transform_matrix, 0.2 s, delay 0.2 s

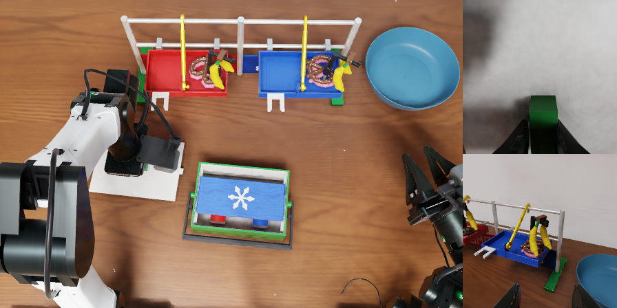R 259 -253 238, 93 37 -4, 37 -93 0, 34. L 314 235 30, -1 0 -100, -99 10 1, 16. Camera 28 32 901, 33 1 -94, 1 -100 -1
right matrix: 0.038 0.366 0.930 0.259 0.015 -0.930 0.366 -0.253 0.999 0.000 -0.041 0.238; gripper: 0.034
left matrix: -0.103 -0.995 -0.011 0.314 -0.995 0.103 0.004 0.235 -0.002 0.011 -1.000 0.030; gripper: 0.016

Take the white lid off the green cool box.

right matrix: 0.099 0.460 0.882 0.279 0.027 -0.888 0.460 -0.228 0.995 -0.022 -0.100 0.251; gripper: 0.088
left matrix: -0.103 -0.995 -0.002 0.314 -0.995 0.103 0.003 0.235 -0.003 0.003 -1.000 0.032; gripper: 0.042
